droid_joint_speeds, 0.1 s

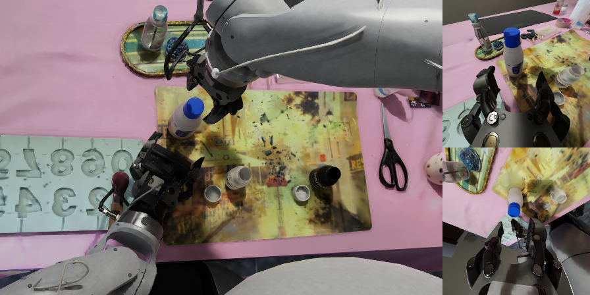R joints 38 -101 -52 -82 169 45 -22, 388 26 181, 0 0 -100, -77 -64 0, 51. L joints 72 -48 -12 -105 51 39 18, 327 55 81, 85 -47 -25, -49 -87 -2, 80. Camera 157 210 849, 21 -29 -93, -8 -96 28

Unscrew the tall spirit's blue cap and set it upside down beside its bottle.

[0.00, 0.01, 0.00, -0.01, -0.01, 0.00, -0.01, 0.57, 0.18, -0.04, -0.25, 0.06, 0.10, -0.11, -0.02, 0.33]
